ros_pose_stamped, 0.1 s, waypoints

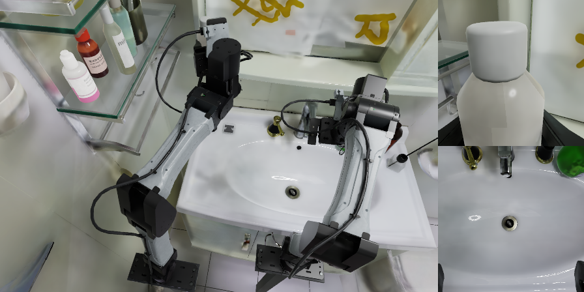R 256 -300 313, 46 -11 -88, -22 -98 1, 98. L 466 24 484, 97 23 0, 23 -97 0, 47. Camera -144 29 881, 57 -3 -82, -7 -100 -1
right_pose: {position: {x: 0.2561, y: -0.3004, z: 0.3131}, orientation: {x: 0.964, y: -0.106, z: 0.240, w: 0.031}}
right_gripper: {position: 0.0982}
left_pose: {position: {x: 0.4658, y: 0.0241, z: 0.4843}, orientation: {x: -0.701, y: -0.082, z: -0.704, w: 0.079}}
left_gripper: {position: 0.0468}

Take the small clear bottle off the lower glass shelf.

right_pose: {position: {x: 0.2561, y: -0.3004, z: 0.3131}, orientation: {x: 0.964, y: -0.106, z: 0.241, w: 0.031}}
left_pose: {position: {x: 0.4852, y: 0.0064, z: 0.4592}, orientation: {x: -0.709, y: -0.056, z: -0.700, w: 0.064}}
left_gripper: {position: 0.0330}
